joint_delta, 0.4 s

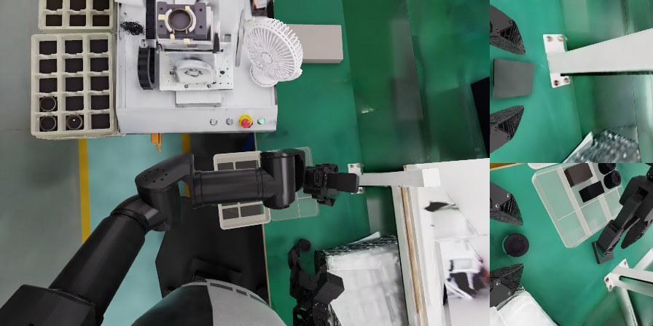R joints 63 -29 8 -148 -34 29 -38, 179 -217 53, 61 -5 -79, -9 -100 0, 54. L joints -46 2 -73 -75 27 44 -18, 393 -254 37, 12 -69 -72, -99 -17 0, 71. Camera 279 79 884, 11 -4 -99, 31 -95 7

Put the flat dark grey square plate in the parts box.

R500500500500500500500501 L509487489553487456492501
